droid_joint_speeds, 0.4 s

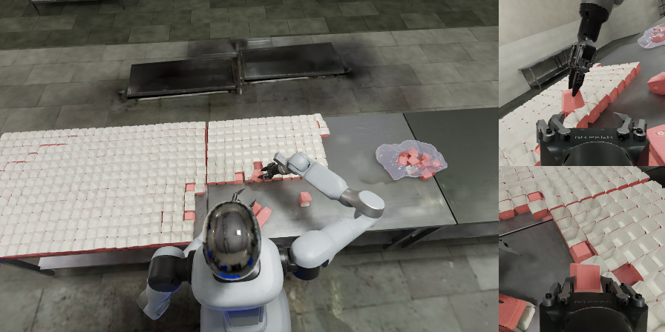R joints -2 35 -51 93 49 -34 -31, 540 -135 148, 30 56 -77, 89 -46 2, 41. L joints 81 -68 4 -114 12 15 4, 425 -72 143, 75 -62 -24, -66 -66 -36, 79. Camera -186 -28 1428, 52 -4 -85, -7 -100 0

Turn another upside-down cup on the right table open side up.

[-0.25, -0.32, 0.04, 0.53, 0.57, 0.06, 0.69, 0.62, 0.00, 0.00, 0.00, 0.00, 0.00, 0.00, 0.00, 0.21]
